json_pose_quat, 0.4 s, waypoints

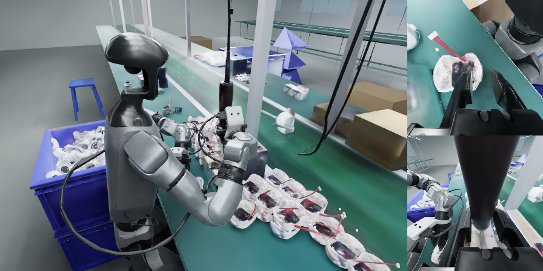R 275 31 219, 15 97 -20, 99 -16 -2, 35. L 119 48 37, -29 -63 -72, -86 50 -9, 31. Camera -50 -572 583, 34 80 -50, 92 -39 0
{"right": {"position": [0.275, 0.031, 0.219], "rotation": [0.416, -0.594, -0.499, -0.475], "gripper": 0.035}, "left": {"position": [0.119, 0.048, 0.037], "rotation": [0.300, 0.446, -0.813, 0.222], "gripper": 0.031}}

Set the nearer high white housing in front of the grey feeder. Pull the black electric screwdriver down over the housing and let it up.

{"right": {"rotation": [0.415, -0.594, -0.499, -0.475], "gripper": 0.020}, "left": {"position": [0.117, 0.048, 0.043], "rotation": [0.306, 0.445, -0.812, 0.221], "gripper": 0.032}}
